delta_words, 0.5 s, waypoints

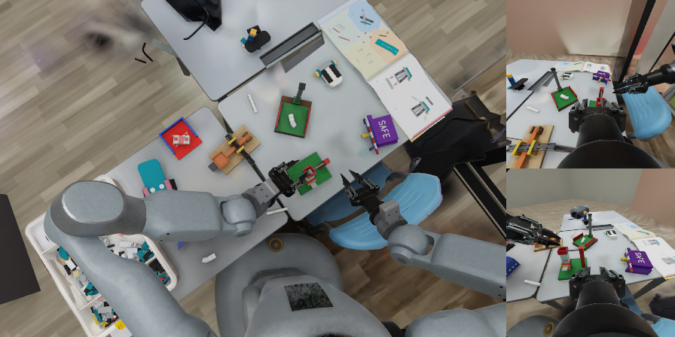R 294 1077 140, -32 64 70, 91 0 42, 29. L 147 1022 154, 64 58 50, 64 -3 -77, 41. Camera 1165, 0 99 15, 100 0 0

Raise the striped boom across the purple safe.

R right 86 down 20 away 28 tipaway 6 cw 6 tipleft 2 close 4 L left 3 up 16 away 52 tipnear 6 ccw 12 tipleft 4 open 1
